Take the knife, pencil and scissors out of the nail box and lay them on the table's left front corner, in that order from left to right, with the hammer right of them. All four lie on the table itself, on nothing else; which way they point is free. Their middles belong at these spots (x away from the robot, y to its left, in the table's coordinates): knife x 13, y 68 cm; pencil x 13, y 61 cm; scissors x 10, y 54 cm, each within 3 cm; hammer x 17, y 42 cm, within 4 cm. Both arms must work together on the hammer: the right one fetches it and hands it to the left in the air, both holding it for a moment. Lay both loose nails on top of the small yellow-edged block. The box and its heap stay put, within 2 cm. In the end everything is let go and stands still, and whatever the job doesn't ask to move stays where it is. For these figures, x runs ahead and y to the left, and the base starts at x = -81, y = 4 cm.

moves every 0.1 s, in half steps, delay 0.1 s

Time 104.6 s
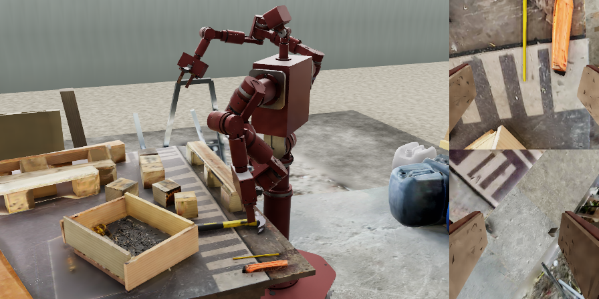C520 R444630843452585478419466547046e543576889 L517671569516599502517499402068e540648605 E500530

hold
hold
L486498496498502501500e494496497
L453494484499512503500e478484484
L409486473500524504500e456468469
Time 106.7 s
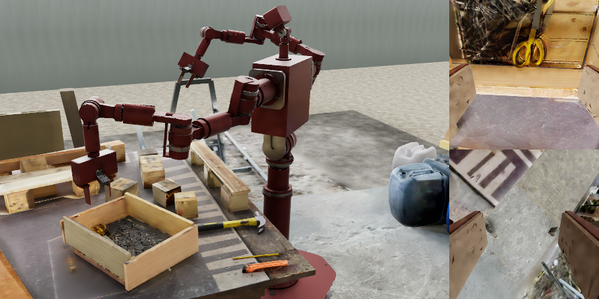C520 R444630844452585478419466548046e543576889 L396671597501600500436500423068e465610608 E500530

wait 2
L496514502500502500500e502502499
L488552507500506500500e496506502
L486594508500508500500e494512506
L491614505500506500500e492516506
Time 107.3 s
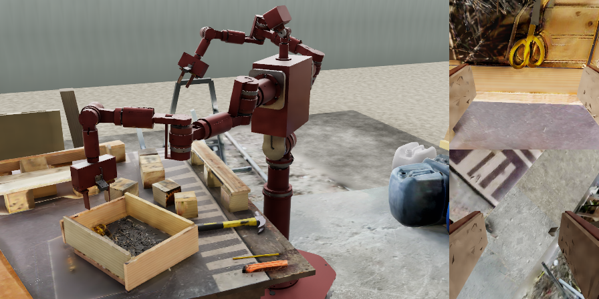C520 R444630844452585478419466548046e543576889 L394681598500600500433500425068e464611608 E500530

L497610499499504498500e493518508
L503574496e494512506
L505532497e500504500
L502506499
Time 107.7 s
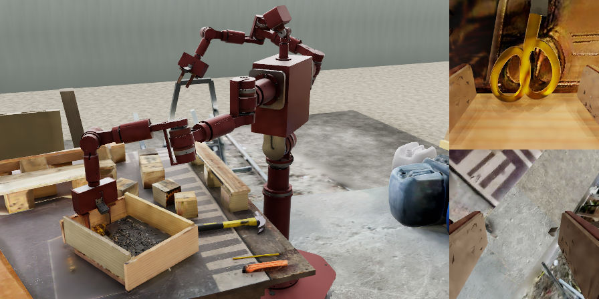C520 R444630844452585478419466548046e543576889 L394697598501600500432500426068e463613610 E500530

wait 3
L500502500
L501504502
L503504501
L503504501
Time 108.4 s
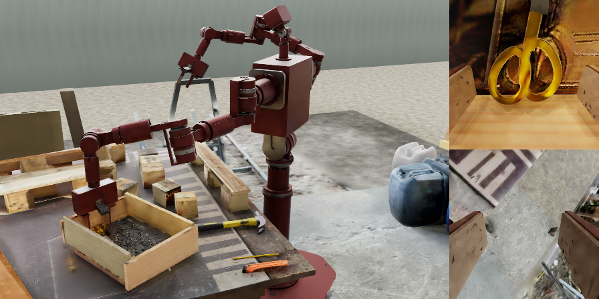C520 R444630844452585478419466548046e543576889 L394697598501600500432500427068e462613610 E500530

hold
L500504500
L500506500
L500504500
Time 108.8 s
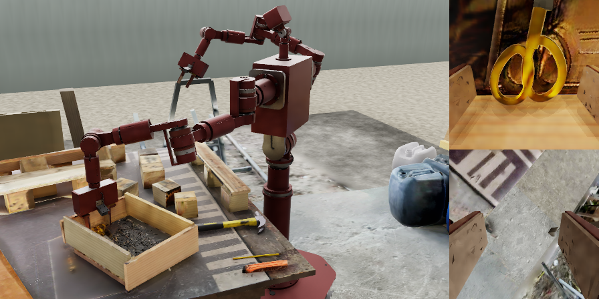C520 R444630844452585478419466548046e543576889 L394698598501600500432500427068e463613610 E500530

L500504500
L500500500
L500500500
L500500500
L501498502
L503496501
hold
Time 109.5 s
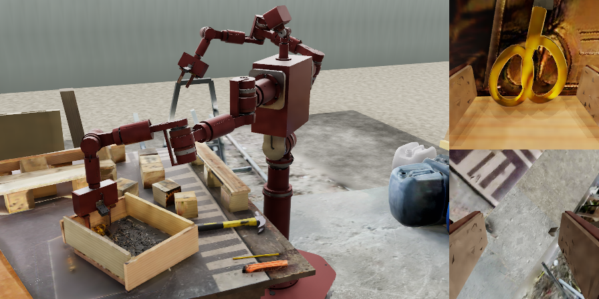C520 R444630844452585478419466548046e543576889 L394698598501600499432500427068e463613609 E500530

hold
L500498500
L500498500500500500460
L500500500500500500460
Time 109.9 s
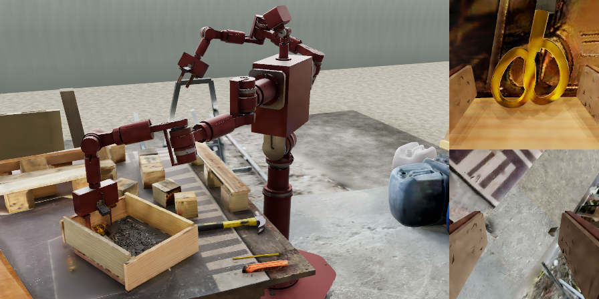C520 R444630844452585478419466548046e543576889 L394698598501600499432500427047e463613609 E500530

L500498500500500500460
L502500499500500500468
L500500500500500500487
hold
